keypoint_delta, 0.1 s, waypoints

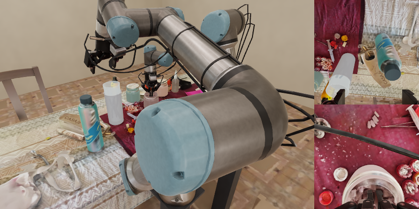R -41 589 1138, 0 100 -1, -98 0 -20, 8. L -216 262 730, -30 88 36, -74 2 -67, 87. Camera 688, 0 50 86, 100 0 0

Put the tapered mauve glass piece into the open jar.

R500504500492500499508500501 L500500500497500497503500503
